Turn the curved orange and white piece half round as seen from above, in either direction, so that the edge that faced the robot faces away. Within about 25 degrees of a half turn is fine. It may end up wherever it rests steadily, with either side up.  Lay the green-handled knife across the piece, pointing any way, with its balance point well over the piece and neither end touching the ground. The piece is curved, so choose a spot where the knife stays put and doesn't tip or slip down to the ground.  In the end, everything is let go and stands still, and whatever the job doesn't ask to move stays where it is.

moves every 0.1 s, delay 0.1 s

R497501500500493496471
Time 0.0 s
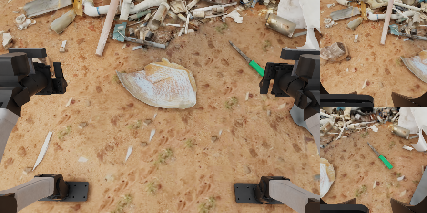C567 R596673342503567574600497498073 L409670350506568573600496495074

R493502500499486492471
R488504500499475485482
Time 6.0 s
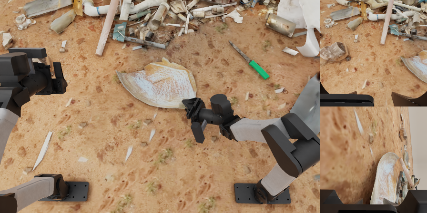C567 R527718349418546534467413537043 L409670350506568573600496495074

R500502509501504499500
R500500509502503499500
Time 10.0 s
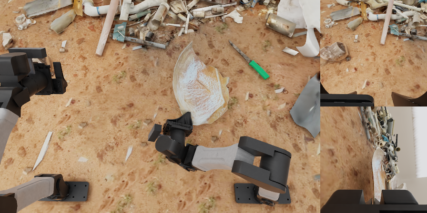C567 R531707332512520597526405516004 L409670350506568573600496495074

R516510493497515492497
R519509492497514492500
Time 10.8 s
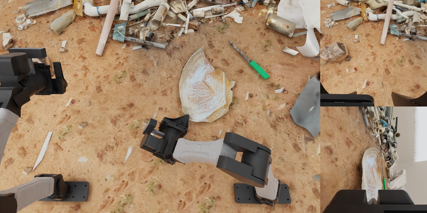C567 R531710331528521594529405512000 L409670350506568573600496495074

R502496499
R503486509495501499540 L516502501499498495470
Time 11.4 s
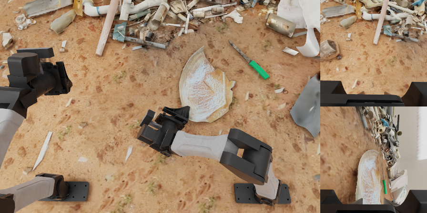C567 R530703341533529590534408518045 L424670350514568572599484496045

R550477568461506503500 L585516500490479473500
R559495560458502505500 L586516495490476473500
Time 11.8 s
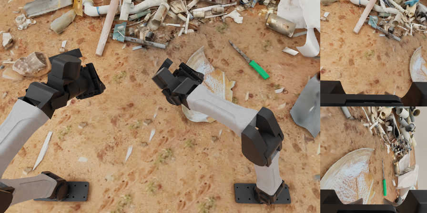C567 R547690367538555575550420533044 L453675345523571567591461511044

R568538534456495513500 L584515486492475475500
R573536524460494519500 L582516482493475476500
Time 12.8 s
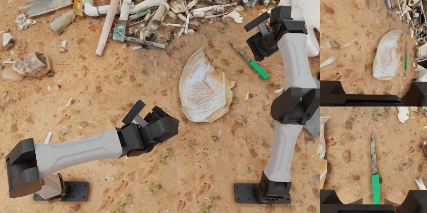C567 R613700390494590542583480553044 L514693317532566568555429543044

R509529495498491519500 L533548523514485485500
R481535495496490512500 L516537526515490486500
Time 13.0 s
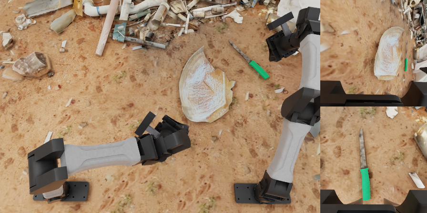C567 R625701389485588545586489551044 L523702316532561573548424543044

R467536500496490509500 L505535523514493490500
R476520502499492506500 L499530518511496494500
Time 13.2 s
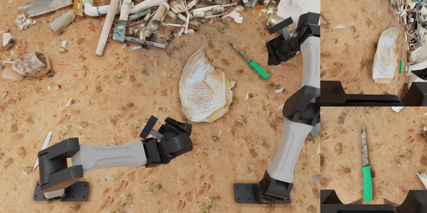C567 R622708388479589540584495554044 L525707319533553578541418539044

R489506504502495504500 L497526515509498497500
R497503501502497503500 L495519512507498500500
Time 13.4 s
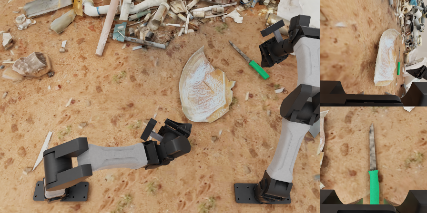C567 R617710389476588540582497557044 L526711321535547581536413535044

R499504498500497503500 L494516509505498502500
R498505496499498503500 L492518506503499504500
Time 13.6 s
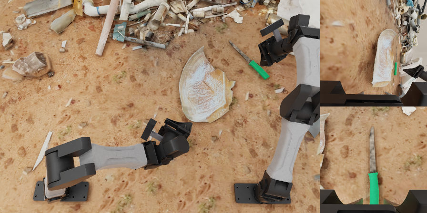C567 R617710390476588541582496557044 L527709322536544583533411533044

R498503495499498503500 L490521504501499505500
R499503495499498502500 L489524503501499507500
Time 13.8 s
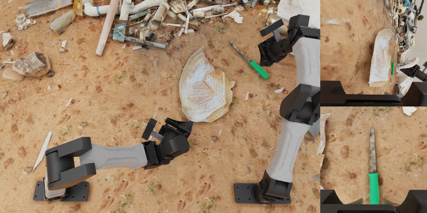C567 R617711390475588540582497557044 L528709323536542583531411532044

R500502496 L488526503500499507500
R502498498 L489524503500499507500
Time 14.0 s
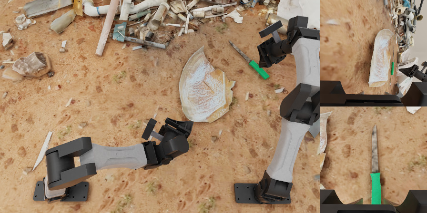C567 R616712389473588539581499558044 L527710323536542583532411532044

R503496500 L492517502500499505500
R502496500 L497506501
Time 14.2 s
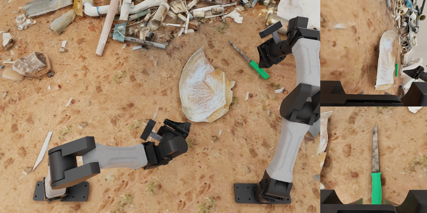C567 R617712389473588539581499559044 L525714323534544583536412532044

R501495500
R500495500 L501497500
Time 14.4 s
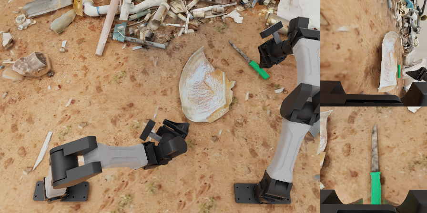C567 R617713389473588539581499559044 L524715324533544583537413532044

R499495500 L501497500
R500496500 L501497499
R500496500 L501498499
R500496500 L501498499
R500496500 L501498500
R500496501 L501498500
R500495501 L501498499
R500495501 L501498500
R499505504502500499500 L505500509
R499516507503499498500 L510501519499500500500
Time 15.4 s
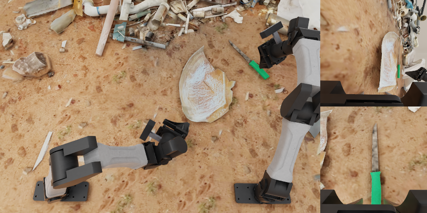C567 R617712389473588539581499559044 L524715324533544584537413532044

R498522513504498497500 L514503528
R498523518506498497500 L517504530
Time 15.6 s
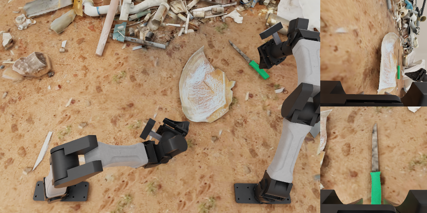C567 R617714388473588539581499559044 L525715326532544584536412532044

R499517519506499497500 L514504520
R497519514503499497500 L514505514498503500500
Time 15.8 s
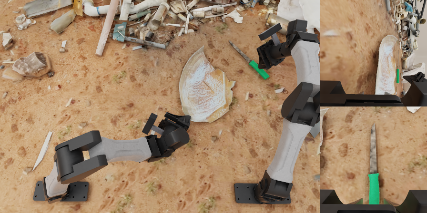C567 R618716390473587542581496559044 L526716332530544585536412532044

R496518510 L514505510498504499500
R495520506 L515505511498504499500
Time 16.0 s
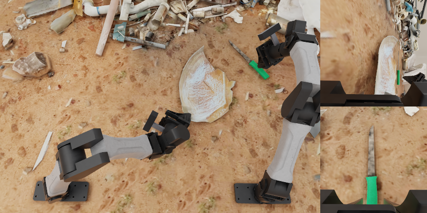C567 R617717392474586544580494559044 L527716334530544585536413532044

R496523503 L512505512498503499500
R497524501496500499500 L511503510499503499500
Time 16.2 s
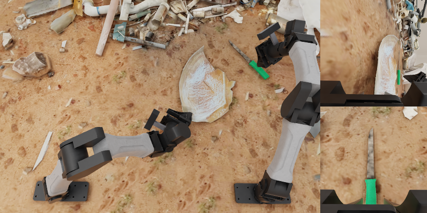C567 R617717394474585546580493559044 L528717336530544584536413533044

R497523500496500499500 L511502508499503499500
R497525500495500499500 L512502507499503499500
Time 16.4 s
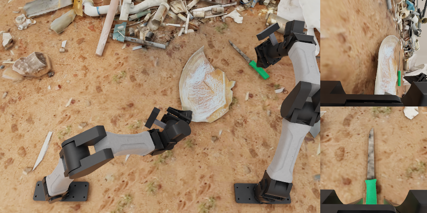C567 R617717394474585546580493560044 L528718337530544584536413533044

R497527499495500499500 L512502508499503499500
R496528499495501500500 L512503508499503499500
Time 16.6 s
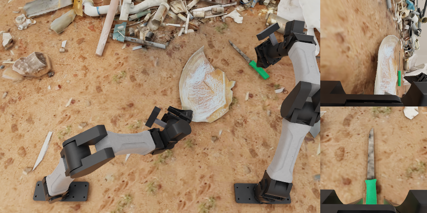C567 R617717394474585546580493560044 L529718338530544584537413533044

R496528499495500500500 L510503506
R496528499495500500500 L509502504499502499500
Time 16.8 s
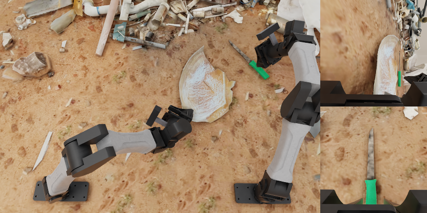C567 R617717394474585546580492560044 L530719340530544584537413533044

R496529498494501500500 L508501502499502498500
R496529498494501500500 L508500501499502498500
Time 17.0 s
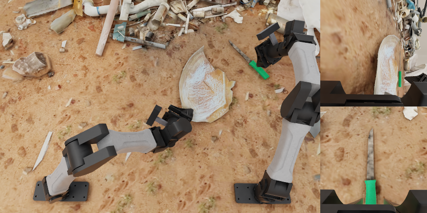C567 R617717394474585546580492560044 L530719340530544584537413533044

R496529498494500500500 L508500501499502498500
R497527498494500500500 L508500501499502499500
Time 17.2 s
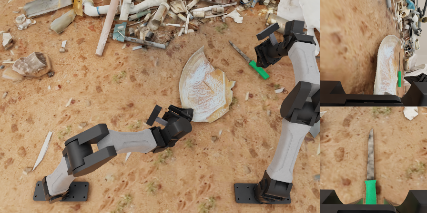C567 R617718394474585546580492560044 L530719340531544584537413532044

R498522498495501500500 L507500501
R501510499 L504500501
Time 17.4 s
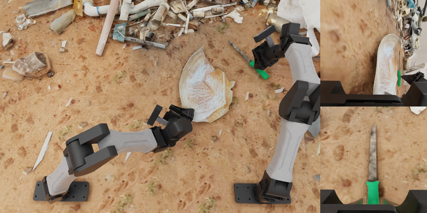C567 R615725393473587541579496561044 L531719340532544584536413532044

R502497501
R502491503
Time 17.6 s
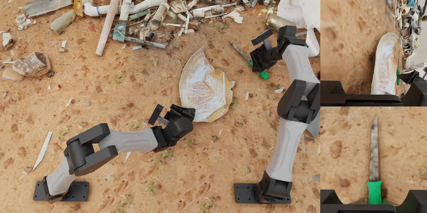C567 R615726393473588540580497560044 L532718340533544583536413532044

R502491503
R501492502
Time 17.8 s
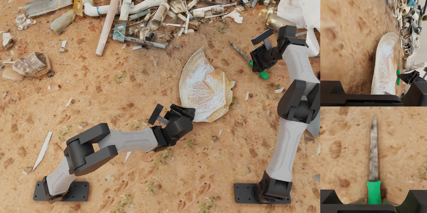C567 R615726393474587541580496560044 L532719340533544583536413533044

R501495500
R501497498
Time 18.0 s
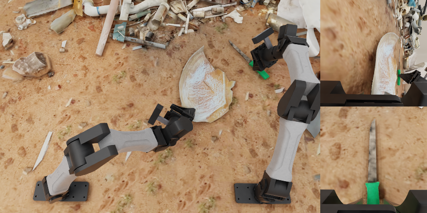C567 R616725394474587542580495560044 L532719340533545583536413533044

R501497498
R500497498
R500497498
R500497498
R500498498500499500460 L500500500503500499460
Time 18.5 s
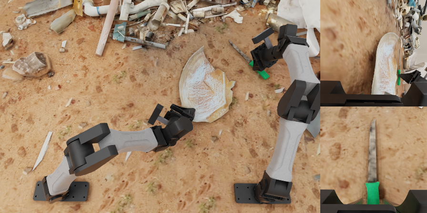C567 R616725394474587542580495560044 L532719340533545583536413532044

R500499497499499500460 L500499500506500498460
R500499496499499499470 L500498500509500496469
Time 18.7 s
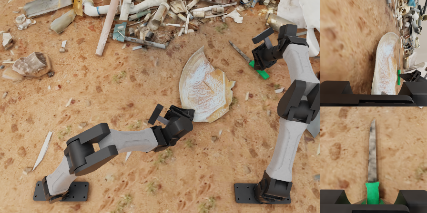C567 R616725394474587542580496560023 L532718341533543584536412531011

R500500496500499499478 L498498500511500496489
R500500496500499500478 L492507498510499499493
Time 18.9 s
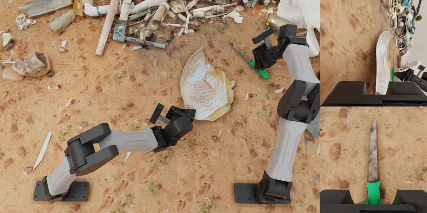C567 R616725394474587542580496560023 L534715341536538585531409527007

R501500496499499500478 L489510498510498500495
R503492495 L489500499509497500495
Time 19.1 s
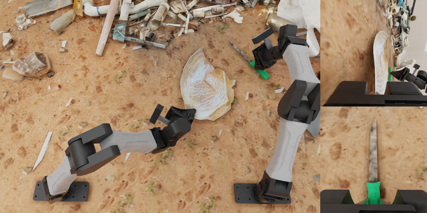C567 R615725394474587542580495560023 L534716341538532587530407521005

R505484493499500499490 L490487500509496499495
R502467485499498499490 L490472500510496498496
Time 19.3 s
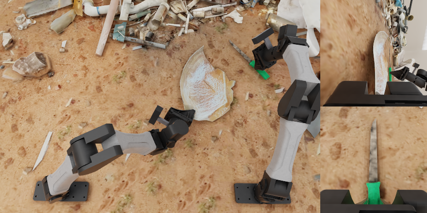C567 R615725393474587542580496560023 L534716341539530587531407519005

R499450479499496499490 L490462499511497497496
R487433469501490499490 L487464496509505496496
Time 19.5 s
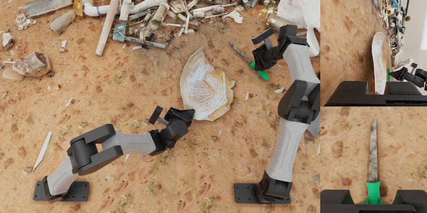C567 R615724391474588539580498560023 L533716342538528588532407516004

R475422463503484498490 L487462493507513494496
R462426454503479499490 L488460489505522492496
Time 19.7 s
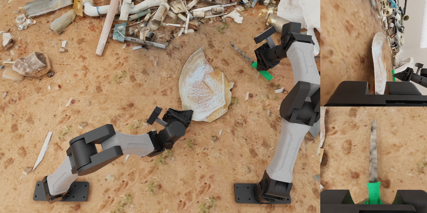C567 R614715387473589537578498562023 L531716341539527588535407513004

R451438448501475500490 L491459488503528491496
R446459447499473501490 L494459484503533490496
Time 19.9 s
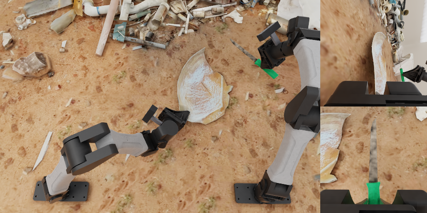C567 R611702380472588538573494568023 L527716341546528584537408511004

R447474448497473502490 L498459476503537490496
R458485455497477502490 L501460470503541489496
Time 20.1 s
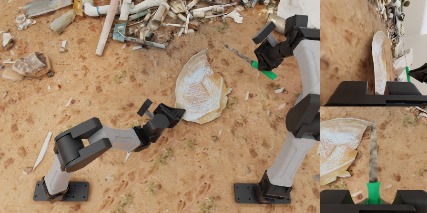C567 R603695372469589534564494576023 L524715342555529578537408508004

R467488462498480502490 L501460467503542489496
R480491477500486502490 L500461464504543489496
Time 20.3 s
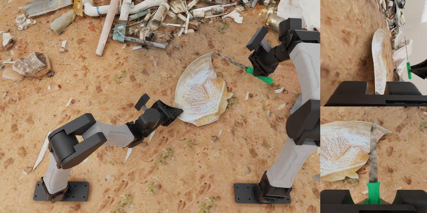C567 R596693364465590527554496584023 L522715340570531564537407504004

R487492488502491502490 L498461462504543489496
R492495495502494503490 L495461464504543490496
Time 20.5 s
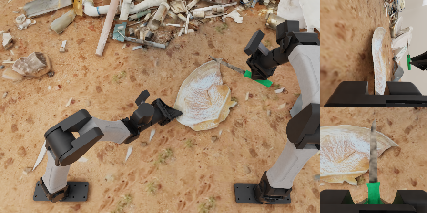C567 R595692362464590525552497586023 L522715338579531553536407501004

R493496497502495503490 L492462466505542490496
R493495499502495503490 L491464468505542490496
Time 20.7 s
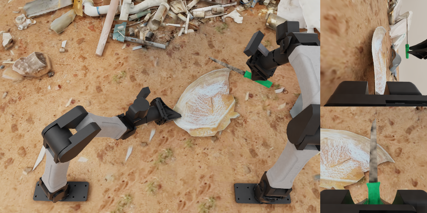C567 R595692361464590525550497586023 L520714334590529533533406495004

R493495499502496503490 L491465470505541490496
R494495499502497502490 L492468471505541491496
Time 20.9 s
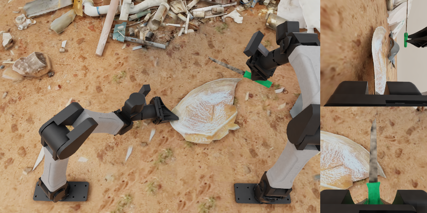C567 R594692362462589525549497587023 L519711332595526517528405490004

R495496498 L489477470503541493496
R497497499 L486489470501540496496
